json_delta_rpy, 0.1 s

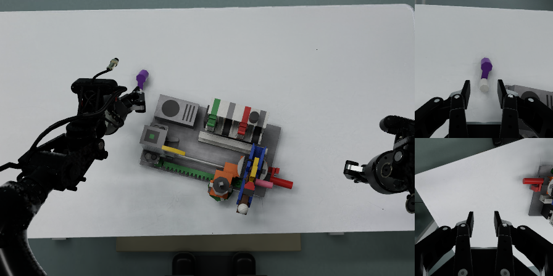R 311 -302 213, 4 -1 -100, 27 96 0, 35. L 543 211 93, 61 -20 -77, -11 -98 16, 43. Camera 186 27 1243, 21 0 -98, -1 -100 0

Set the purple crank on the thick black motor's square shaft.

{"left": {"position": {"x": 3.1, "y": -3.1, "z": -4.5}, "rotation": {"roll": 2.2, "pitch": -0.7, "yaw": -1.7}, "grip": 0.50}}
